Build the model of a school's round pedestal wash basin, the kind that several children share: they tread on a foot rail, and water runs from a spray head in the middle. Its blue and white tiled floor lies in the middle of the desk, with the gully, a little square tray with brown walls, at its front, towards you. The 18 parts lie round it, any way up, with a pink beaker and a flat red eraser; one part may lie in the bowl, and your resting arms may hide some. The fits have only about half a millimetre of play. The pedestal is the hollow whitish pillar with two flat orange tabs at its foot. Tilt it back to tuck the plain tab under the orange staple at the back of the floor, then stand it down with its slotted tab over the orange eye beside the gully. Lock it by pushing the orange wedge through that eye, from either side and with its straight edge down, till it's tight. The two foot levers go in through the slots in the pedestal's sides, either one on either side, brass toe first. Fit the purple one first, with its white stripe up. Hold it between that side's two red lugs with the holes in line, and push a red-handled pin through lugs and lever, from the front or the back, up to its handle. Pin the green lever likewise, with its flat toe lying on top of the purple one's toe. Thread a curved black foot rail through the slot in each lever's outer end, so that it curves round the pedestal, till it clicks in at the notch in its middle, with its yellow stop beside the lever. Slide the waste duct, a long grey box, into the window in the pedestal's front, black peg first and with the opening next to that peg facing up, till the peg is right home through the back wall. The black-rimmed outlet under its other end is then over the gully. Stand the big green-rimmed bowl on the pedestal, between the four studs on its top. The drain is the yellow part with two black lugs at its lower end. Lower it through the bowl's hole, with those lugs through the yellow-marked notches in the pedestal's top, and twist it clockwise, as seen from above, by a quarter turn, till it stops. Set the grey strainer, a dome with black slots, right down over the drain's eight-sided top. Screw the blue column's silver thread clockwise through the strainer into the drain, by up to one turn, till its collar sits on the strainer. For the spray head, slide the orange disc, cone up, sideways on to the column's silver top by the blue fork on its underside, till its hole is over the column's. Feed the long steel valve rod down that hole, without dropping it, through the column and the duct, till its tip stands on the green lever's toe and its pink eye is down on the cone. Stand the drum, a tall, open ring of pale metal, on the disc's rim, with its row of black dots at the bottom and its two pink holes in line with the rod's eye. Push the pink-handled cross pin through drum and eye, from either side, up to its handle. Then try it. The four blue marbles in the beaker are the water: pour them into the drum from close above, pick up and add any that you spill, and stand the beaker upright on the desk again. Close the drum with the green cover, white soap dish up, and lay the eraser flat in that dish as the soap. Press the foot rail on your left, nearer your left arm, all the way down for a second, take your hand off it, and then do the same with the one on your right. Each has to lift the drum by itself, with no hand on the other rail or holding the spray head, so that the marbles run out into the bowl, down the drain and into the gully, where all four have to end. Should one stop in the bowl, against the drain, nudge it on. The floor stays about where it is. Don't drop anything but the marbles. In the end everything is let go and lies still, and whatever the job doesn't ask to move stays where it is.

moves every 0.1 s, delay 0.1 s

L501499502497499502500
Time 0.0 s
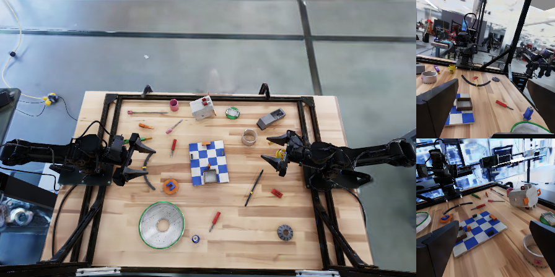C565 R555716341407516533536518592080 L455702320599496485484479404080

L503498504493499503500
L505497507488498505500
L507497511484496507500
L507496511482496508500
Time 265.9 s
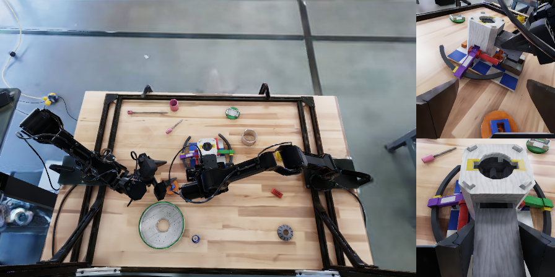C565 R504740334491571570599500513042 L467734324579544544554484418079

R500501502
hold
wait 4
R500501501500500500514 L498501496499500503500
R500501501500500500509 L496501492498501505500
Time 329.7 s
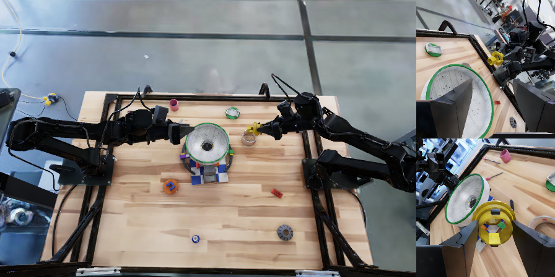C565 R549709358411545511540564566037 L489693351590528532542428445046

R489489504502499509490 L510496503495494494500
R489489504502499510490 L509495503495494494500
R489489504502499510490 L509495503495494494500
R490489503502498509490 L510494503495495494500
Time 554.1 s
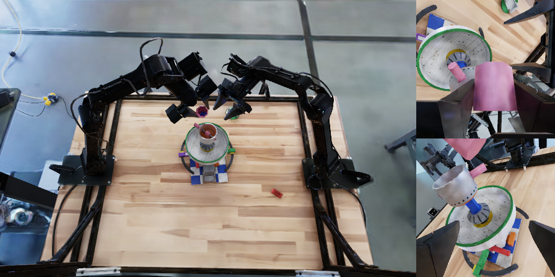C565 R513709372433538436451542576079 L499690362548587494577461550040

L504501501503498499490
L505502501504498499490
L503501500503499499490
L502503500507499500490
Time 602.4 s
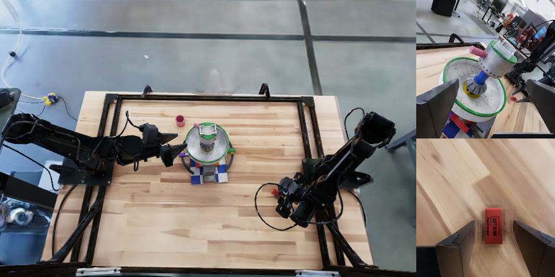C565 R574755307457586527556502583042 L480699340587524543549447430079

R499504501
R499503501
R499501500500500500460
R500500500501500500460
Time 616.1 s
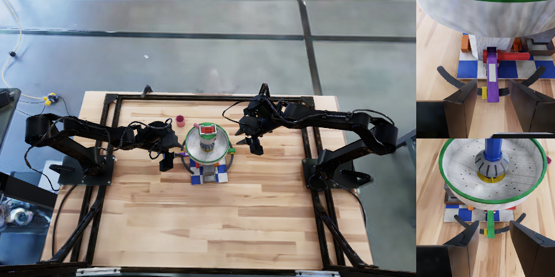C565 R530722351434574492489502599033 L477741345572569508510501401036

R501509500 L500504500
R500509500500500502500 L500504500
R499511500 L500504500
R500515499499500502500 L500506500
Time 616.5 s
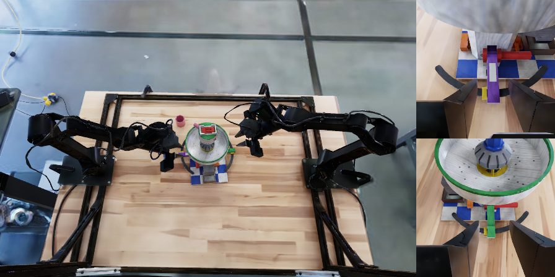C565 R530726350432573492489501599033 L477742346572569508510501401036

R500514499499500502500 L501505500
R500509499 L500504500
R499507499 L499502500
R498508500500500501500
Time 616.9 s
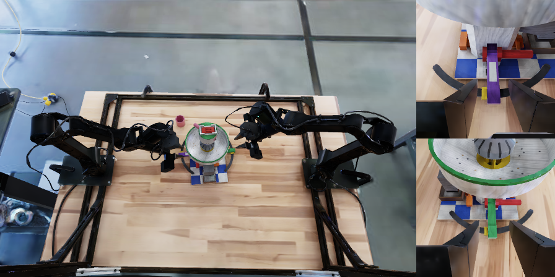C565 R530730350431571491489501599033 L477743346572569508510501400036

R498510500
R498510499500500501500
R499507499
R499506499
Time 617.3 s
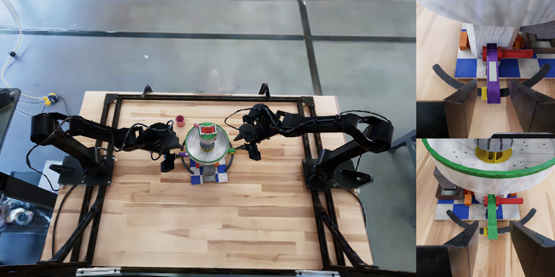C565 R530733350430570492489501599033 L477743346572569508510501400036

R498506499
R498507500
R498506500
R499506499
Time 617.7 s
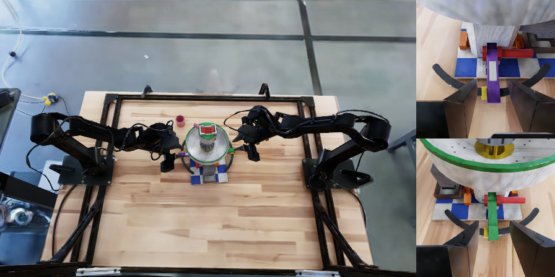C565 R529736350430570491489501599033 L477743346572569508510501400036

R500505499
R499504500
R499504500
R498504500
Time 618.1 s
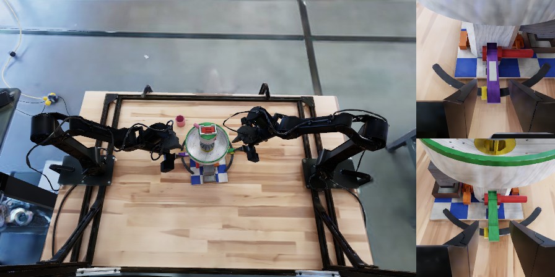C565 R528737350430570491489501599033 L477743346572569508510501400036

R499506499
R499505499
R499505500
R499505500
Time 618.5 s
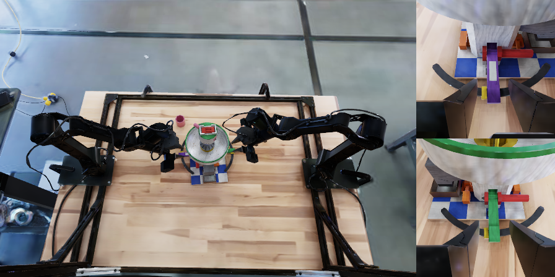C565 R528739350430570491489501599033 L477743346572569508510501401036

R499506500
R499504500
R500502500
hold
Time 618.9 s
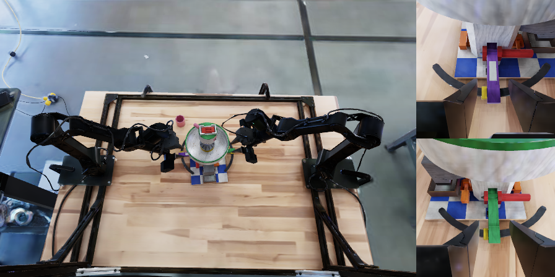C565 R527740350430570491489501599033 L477743346572569508510501401036

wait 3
L500502501
L499505500
L500506501
L500506501
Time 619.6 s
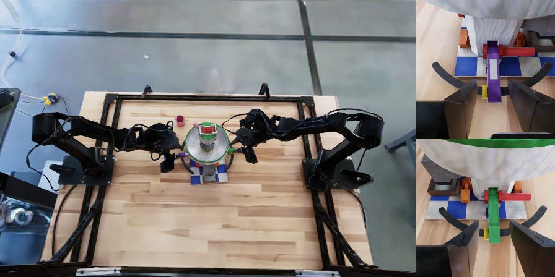C565 R528740350430570491489501599033 L477745346571569508510501401036

L500508501
L500510500
L500510500
L501508500
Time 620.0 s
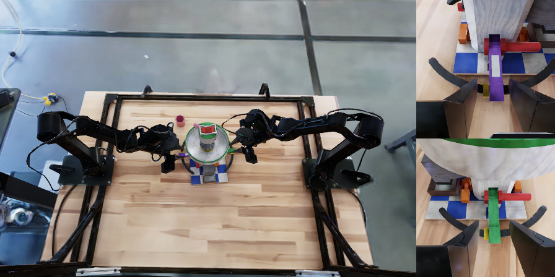C565 R528740350430571491489501599033 L477748346572569509511501401036

L500506499
L501504500
L501505500
L501505500
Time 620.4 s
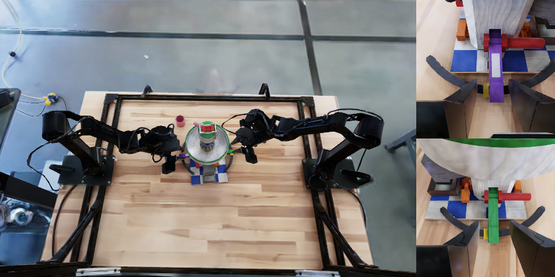C565 R528740350430571491489501599033 L477750346572569508510501401036

L500504500
L500504500
L500505500
L500503500
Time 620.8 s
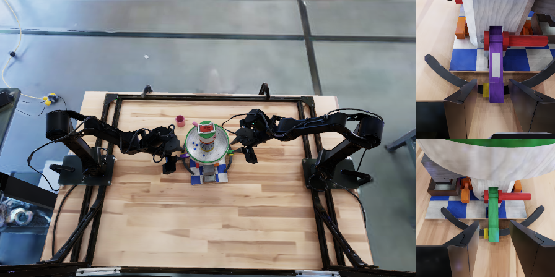C565 R528740350430571491489501599033 L478752346572569508510501401036

L499502499
hold
hold
hold
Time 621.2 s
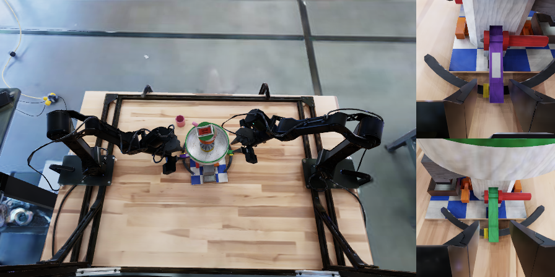C565 R528740350430571491489501599033 L478752346572569508510501401036

hold
hold
hold
hold
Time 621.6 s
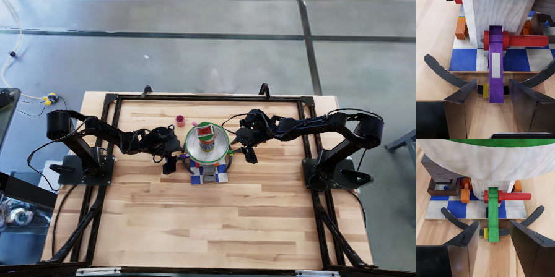C565 R528740350430571491489501599033 L478752346572569508510501401036

L499502500
hold
hold
hold
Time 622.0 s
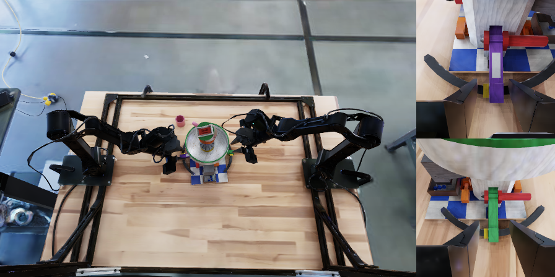C565 R528740350430571491489501599033 L478752346572569508510501401036

hold
hold
hold
hold
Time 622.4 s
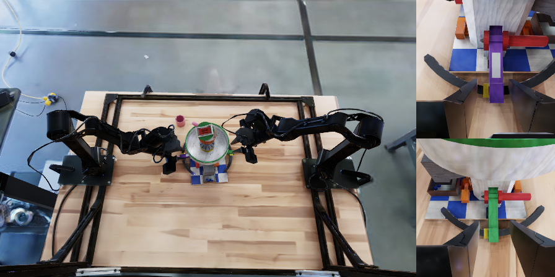C565 R528740350430571491489501599033 L478752346572569508510501401036

L499502499
hold
hold
hold
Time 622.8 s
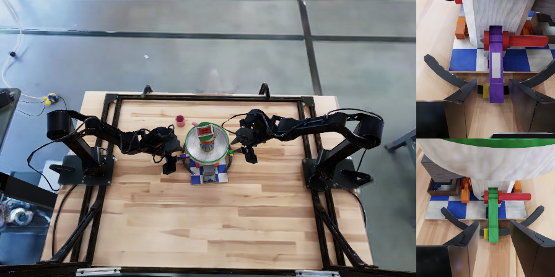C565 R528740350430571491489501599033 L478752346572569508510501401036

hold
L499499499
L498496500
L498490500
L499485500
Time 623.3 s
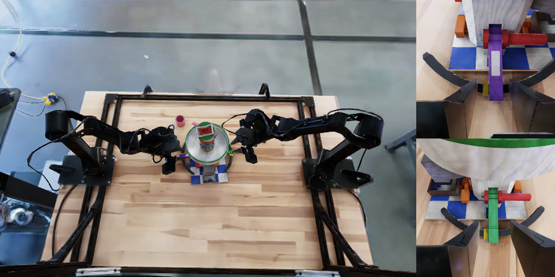C565 R528740350430571491489501599033 L477751346571570508510501401036

L498481500
L497479499
L494475497499500501500
L490472495499499502500
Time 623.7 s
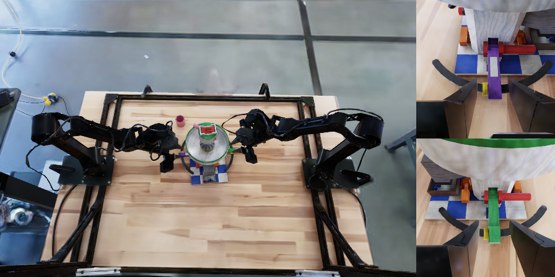C565 R528740350430571491489501599033 L476742346571570508510501401036

L495482486497496505500
L502493478496493508500
L507501474496489510500
L509504473497488512500
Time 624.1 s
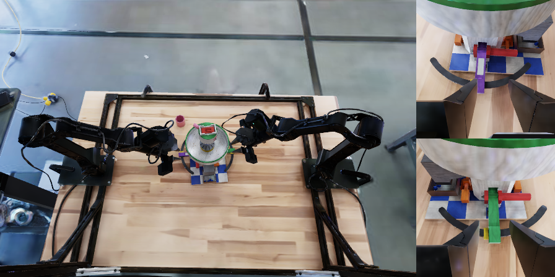C565 R528740350430571491489501599033 L475738338563577511518499402036

L511505473500487513540
L514503474503486512540
L515504476506486510533
L516503478508487509513
